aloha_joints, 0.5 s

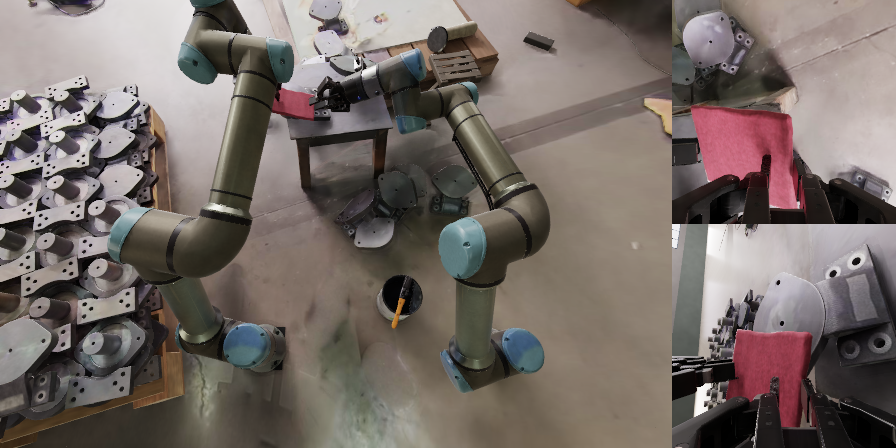R joints 107 -53 54 -126 -37 -145, 675 199 428, 9 87 -49, 8 -49 -87, 23. L joints 78 -69 47 -80 -100 -9, 674 324 462, 15 -20 -97, 7 98 -19, 23. Camera -25 115 1107, 41 2 -91, 2 -100 -2
[1.354, -1.199, 0.823, -1.402, -1.744, -0.161, 0.27, 1.874, -0.931, 0.944, -2.205, -0.639, -2.539, 0.26]

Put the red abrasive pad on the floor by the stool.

[1.350, -1.270, 0.927, -1.429, -1.779, -0.130, 0.26, 1.902, -1.026, 1.080, -2.285, -0.700, -2.477, 0.26]
